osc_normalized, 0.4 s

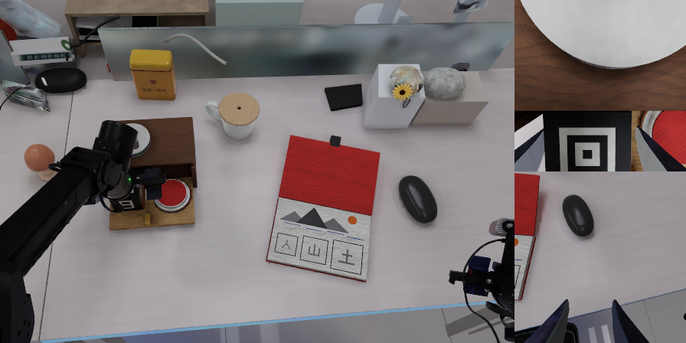R 233 -430 170, 63 -14 -77, -21 -98 0, 39. L 456 199 51, 34 2 -94, 5 -100 0, 80. Camera 30 15 865, 49 -9 -86, -7 -100 7

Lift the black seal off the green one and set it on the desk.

[0.000, 0.000, 0.000, 0.000, 0.000, 0.000, 0.08, -0.001, 0.002, 0.001, -0.003, 0.000, 0.001, 0.41]
